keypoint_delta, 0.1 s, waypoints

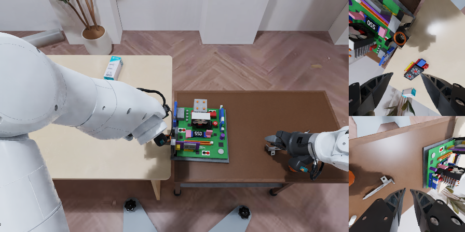R 332 721 335, -40 81 43, -81 -53 23, 18. L -83 679 386, -3 88 47, -81 25 -53, 70. Camera 814, 0 86 51, 100 0 0

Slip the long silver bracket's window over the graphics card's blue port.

R498499506519510492506513488 L480523505489491518508494505
